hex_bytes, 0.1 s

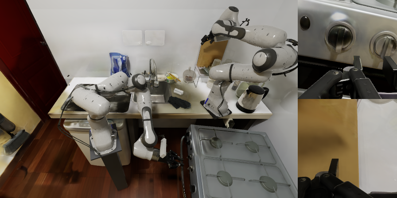R 504 495 1254, -16 86 48, -94 1 -33, 89. L 224 976 420, 96 25 -16, -11 -18 -98, 35. Camera 908, 0 68 73, 100 0 0

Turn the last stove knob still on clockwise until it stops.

80080080080080080000077B8D58217DA7E55B09CA
